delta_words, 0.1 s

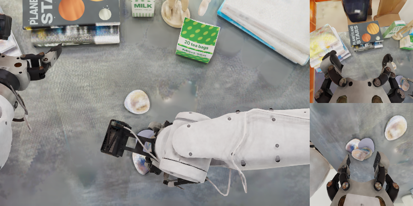R -2 863 31, -26 97 3, 29 4 96, 73. L -245 707 225, 10 59 80, 99 0 -12, 120. Camera 913, 0 99 15, 100 0 0

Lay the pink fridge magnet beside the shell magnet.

R right 3 down 2 near 6 ccw 1 close 1
